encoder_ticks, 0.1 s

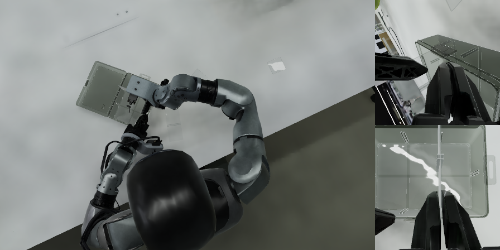R joints -74 -32 48 2 86 64 -25, 314 10 73, 39 40 -83, 71 -70 -1, 2. L joints -13 44 -28 -30 66 -8 -37, 259 38 60, 61 -56 -56, -22 56 -80, 0. Camera 94 -35 846, 11 -5 -99, -39 -92 0
1204,1683,2597,2072,3028,2780,1765,2,1894,2548,1727,1711,2804,1956,1623,0

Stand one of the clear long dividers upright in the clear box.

1209,1681,2598,2070,3024,2779,1765,0,1894,2548,1727,1711,2804,1956,1623,0
